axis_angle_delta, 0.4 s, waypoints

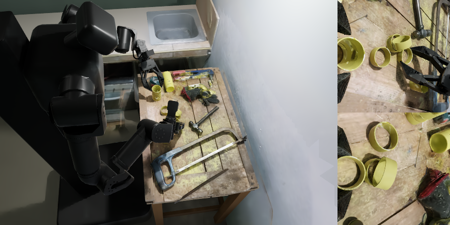R 346 8 12, 26 60 -76, 92 -38 1, 51. L 281 204 78, 23 -70 -67, -95 -32 1, 59. Camera 185 -662 1086, 11 57 -82, 98 -19 0

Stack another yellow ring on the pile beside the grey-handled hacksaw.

right position: -1.1 -1.6 3.8; rotation: -0.23 0.33 -0.92 0.8; gripper: 4.3
left position: 0.0 -0.2 1.5; rotation: 0.30 0.75 0.60 0.2; gripper: 6.3
